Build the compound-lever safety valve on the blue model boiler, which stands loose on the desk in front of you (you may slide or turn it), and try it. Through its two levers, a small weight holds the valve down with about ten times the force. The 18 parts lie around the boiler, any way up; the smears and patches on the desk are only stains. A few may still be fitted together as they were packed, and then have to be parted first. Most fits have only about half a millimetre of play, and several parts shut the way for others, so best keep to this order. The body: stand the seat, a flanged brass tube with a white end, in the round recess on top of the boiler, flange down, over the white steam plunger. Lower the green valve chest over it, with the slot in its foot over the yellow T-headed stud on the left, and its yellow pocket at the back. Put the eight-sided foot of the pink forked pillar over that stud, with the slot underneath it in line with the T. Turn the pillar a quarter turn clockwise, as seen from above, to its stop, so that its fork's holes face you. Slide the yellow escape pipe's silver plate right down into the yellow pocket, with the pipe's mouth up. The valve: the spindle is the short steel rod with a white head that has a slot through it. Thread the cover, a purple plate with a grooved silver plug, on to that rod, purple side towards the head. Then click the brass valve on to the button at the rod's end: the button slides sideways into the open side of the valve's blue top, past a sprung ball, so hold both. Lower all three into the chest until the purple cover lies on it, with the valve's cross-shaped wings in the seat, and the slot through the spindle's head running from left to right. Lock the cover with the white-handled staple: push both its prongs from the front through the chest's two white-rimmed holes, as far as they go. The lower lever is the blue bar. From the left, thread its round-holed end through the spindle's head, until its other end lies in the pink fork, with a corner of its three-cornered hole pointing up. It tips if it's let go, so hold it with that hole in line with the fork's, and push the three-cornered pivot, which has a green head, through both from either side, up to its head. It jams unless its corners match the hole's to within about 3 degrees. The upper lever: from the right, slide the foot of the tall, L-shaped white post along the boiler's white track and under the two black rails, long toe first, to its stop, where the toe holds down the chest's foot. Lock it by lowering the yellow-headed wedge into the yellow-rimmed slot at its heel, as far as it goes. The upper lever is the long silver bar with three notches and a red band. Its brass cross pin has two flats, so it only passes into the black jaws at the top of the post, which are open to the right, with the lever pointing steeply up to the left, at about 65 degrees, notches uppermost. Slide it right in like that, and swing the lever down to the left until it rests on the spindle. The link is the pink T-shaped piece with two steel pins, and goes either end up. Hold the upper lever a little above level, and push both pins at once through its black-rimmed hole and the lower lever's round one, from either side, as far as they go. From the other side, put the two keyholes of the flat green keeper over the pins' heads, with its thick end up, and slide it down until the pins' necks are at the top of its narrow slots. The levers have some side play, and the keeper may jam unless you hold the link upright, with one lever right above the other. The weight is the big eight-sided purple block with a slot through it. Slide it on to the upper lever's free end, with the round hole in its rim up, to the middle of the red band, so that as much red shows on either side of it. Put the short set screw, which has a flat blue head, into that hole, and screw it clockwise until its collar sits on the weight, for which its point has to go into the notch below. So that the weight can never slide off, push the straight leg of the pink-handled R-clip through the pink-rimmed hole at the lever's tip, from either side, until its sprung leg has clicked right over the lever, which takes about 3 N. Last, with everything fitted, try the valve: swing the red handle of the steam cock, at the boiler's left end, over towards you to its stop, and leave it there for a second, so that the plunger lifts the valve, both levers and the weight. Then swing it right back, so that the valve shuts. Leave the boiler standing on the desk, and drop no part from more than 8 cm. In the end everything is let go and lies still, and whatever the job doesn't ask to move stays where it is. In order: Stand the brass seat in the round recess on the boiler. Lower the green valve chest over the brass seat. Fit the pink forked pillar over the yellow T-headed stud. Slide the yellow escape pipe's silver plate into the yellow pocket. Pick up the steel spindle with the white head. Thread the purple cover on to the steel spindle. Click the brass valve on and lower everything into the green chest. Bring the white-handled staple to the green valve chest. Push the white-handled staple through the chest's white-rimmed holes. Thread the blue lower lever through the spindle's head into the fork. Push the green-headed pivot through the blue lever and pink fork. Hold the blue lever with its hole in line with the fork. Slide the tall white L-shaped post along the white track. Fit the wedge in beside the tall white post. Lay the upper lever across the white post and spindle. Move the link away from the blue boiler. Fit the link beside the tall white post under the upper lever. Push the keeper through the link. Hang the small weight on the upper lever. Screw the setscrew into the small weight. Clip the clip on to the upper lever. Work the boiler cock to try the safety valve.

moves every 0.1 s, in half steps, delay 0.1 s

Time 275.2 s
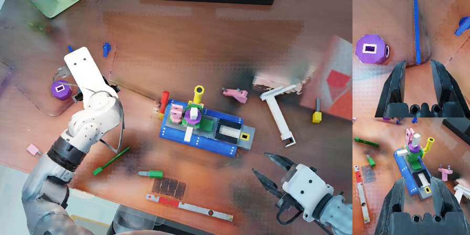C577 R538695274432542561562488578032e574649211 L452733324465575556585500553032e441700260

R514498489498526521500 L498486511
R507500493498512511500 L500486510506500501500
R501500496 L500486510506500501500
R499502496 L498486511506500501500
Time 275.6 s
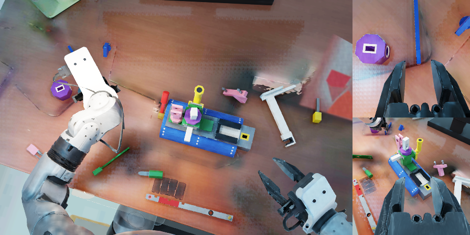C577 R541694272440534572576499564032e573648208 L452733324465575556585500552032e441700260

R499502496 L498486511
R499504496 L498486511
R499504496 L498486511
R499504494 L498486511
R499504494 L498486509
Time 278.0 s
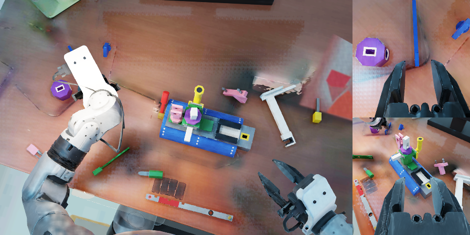C577 R541695272440534572577500564032e573648208 L452732325465574557585499552032e441700261

hold
L495502507
L492508512
L491512514
L491514514500498500500
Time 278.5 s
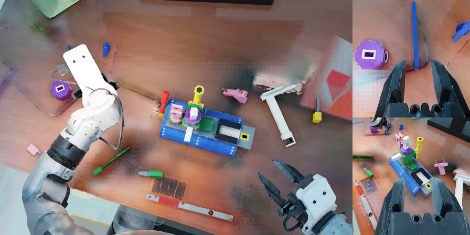C577 R541695272440534572577500564032e573648208 L452732326465574558585499552032e441699261

L494514511
L494512511
L496510509
L496510509
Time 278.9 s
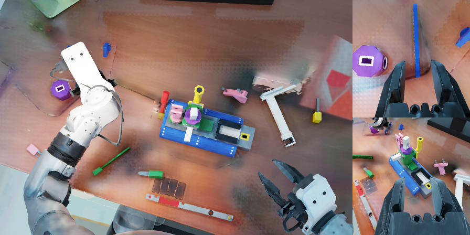C577 R541695272440534572577500564032e573648208 L450735328465574558585499553032e441699262

L497510507502500500500
L498510509
L498508509
L497510507
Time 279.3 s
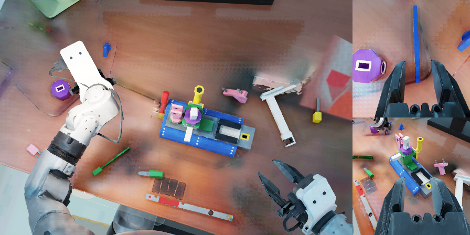C577 R541695272440534572577500564032e573648208 L449736329465573558585498553032e442699262

L499508506
L499508506
L497508507
L497508507
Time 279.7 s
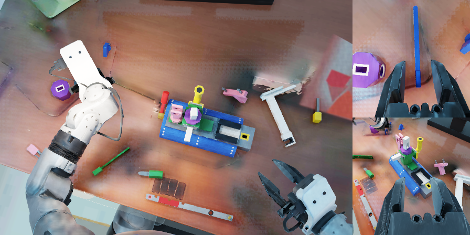C577 R541695272440534572577500564032e573648208 L449737330465573558585498553032e442699263

L498508509
L500508508
L501506504500500502468
L500502502500500502468
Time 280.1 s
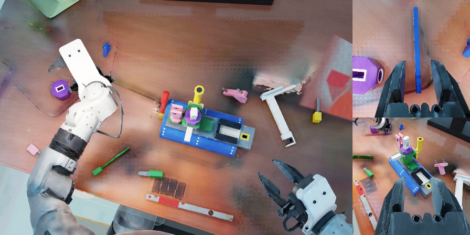C577 R541695272440534572577500564032e573648208 L448739331465573558585498553032e443699263

L502500502500500500482
hold
hold
hold
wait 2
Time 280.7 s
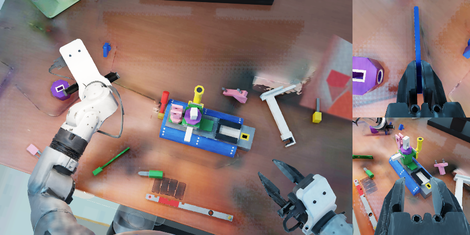C577 R541695272440534572577500564032e573648208 L448739331464573558584499554006e443699263

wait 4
L504468497500508500496
L507438495500518500496
L524438487502544500496
L533462479502564500496
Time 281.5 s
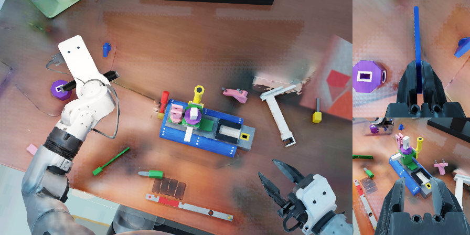C577 R541695272440534572577500564032e573648208 L449733331468573561588499547006e440697263

L540478476500576500496
L544478477502578500496
L544480473500580498496
L541482472500580500496
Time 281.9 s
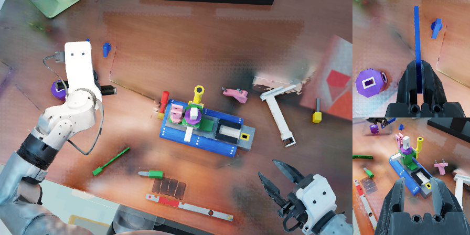C577 R541695272440534572577500564032e573648208 L455728328498572569600499505006e430691259

L537482472500578502496
L537486470500578500496
L531486472500576502496
L528482474502576502496
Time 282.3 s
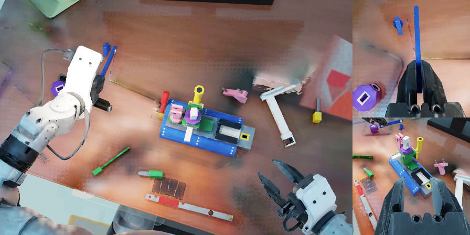C577 R541695272440534572577500564032e573648208 L461725323527572564593498463006e424683258

L528480476502576502496
L522482477503576504496
L522484475503576504496
L517486474503574504496
